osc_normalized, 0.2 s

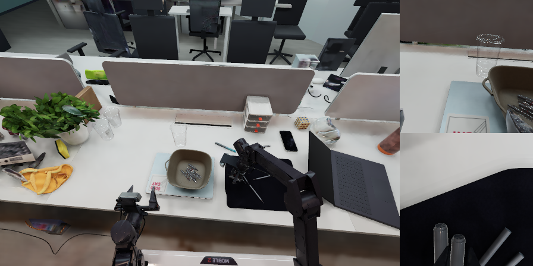R 410 -96 22, 9 18 -98, 90 -43 0, 16. L 251 309 165, 100 0 -4, 0 -100 7, 86. Camera -43 72 859, 66 2 -75, 4 -100 1

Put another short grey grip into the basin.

[-0.003, 0.000, -0.020, -0.002, 0.005, 0.000, 0.65, 0.000, 0.000, 0.000, 0.000, 0.000, 0.000, -1.00]
